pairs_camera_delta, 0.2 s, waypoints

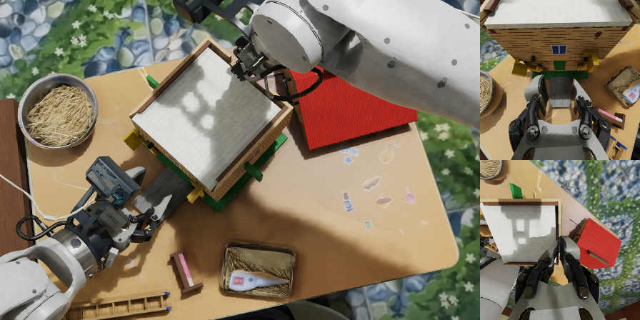R 10 -136 818, -26 2 97, 66 -72 19, 0. L -125 42 889, 61 -54 58, 74 65 -18, 46. Camera 949, 0 -25 -97

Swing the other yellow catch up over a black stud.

R: position x=+2 y=-2 z=+0 rotation rx=+0.3 ry=+0.2 rz=+0.5 | L: position x=-40 y=-31 z=+39 rotation rx=+0.1 ry=-0.5 rz=-0.3 grip=+1
